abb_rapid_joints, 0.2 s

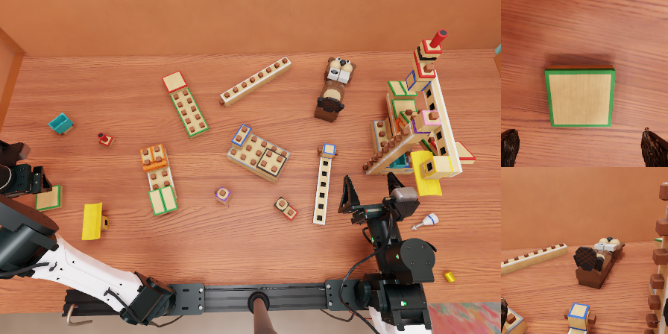R joints 2 1 1 -3 -4 6, 242 -233 189, 100 8 -4, 8 -99 -10, 96. L joints 52 128 111 -73 0 42, 270 590 80, 1 0 -100, 17 -99 0, 82. Camera 60 34 796, 34 -1 -94, -3 -100 0
T_ROB_R: MoveAbsJ [1.6,0.9,1.5,-3.3,-3.8,5.8], vmax, fine, tool0;
T_ROB_R: g_MoveTo 95.8;
T_ROB_L: MoveAbsJ [51.6,128.3,111.4,-72.8,0.1,42.0], vmax, fine, tool0;
T_ROB_L: g_MoveTo 82.5;

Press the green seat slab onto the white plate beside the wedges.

T_ROB_L: MoveAbsJ [51.8,128.5,109.0,-70.7,0.0,41.7], vmax, fine, tool0;
T_ROB_L: g_MoveTo 83.7;
